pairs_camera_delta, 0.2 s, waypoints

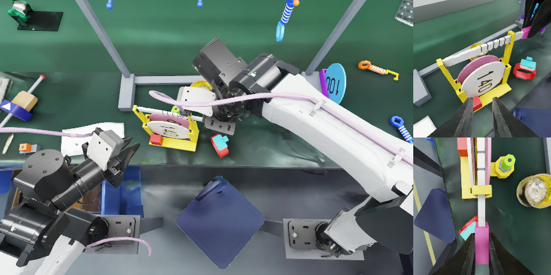R 9 -43 578, -31 19 93, 19 -95 26, 12. L -177 16 551, 58 -54 61, 77 60 -20, 20. Camera 715, -2 -30 -95

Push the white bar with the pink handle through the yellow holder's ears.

R: position x=-5 y=-1 z=+2 rotation rx=-0.2 ry=+0.3 rz=-0.6 grip=-12 | L: position x=+0 y=+0 z=+0 rotation rx=-0.1 ry=+0.0 rz=+0.0 grip=-1
